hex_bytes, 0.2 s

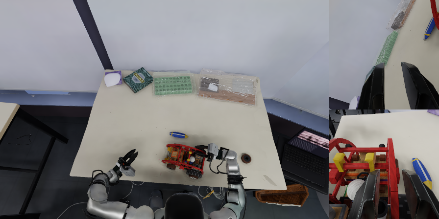R 163 898 245, -93 24 28, 29 0 96, 26. L -152 870 225, 66 2 75, 40 84 -37, 19. Camera 1021, 0 88 48, 100 0 0

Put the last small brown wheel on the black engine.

8768097658177C77D3AED800800800800800800C2F
